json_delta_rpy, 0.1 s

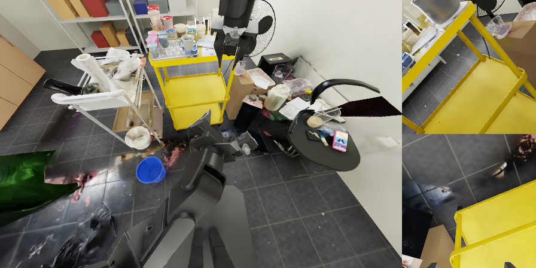R 562 -59 206, 0 1 -100, 25 97 1, 35. L 397 -33 132, 93 -33 -16, -35 -70 -62, 99. Base. Camera 219 26 408, 48 -1 -88, -3 -100 0

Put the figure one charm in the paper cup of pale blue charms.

{"base": {"forward": 4.8, "left": 0.7, "turn_left": 0.0}}
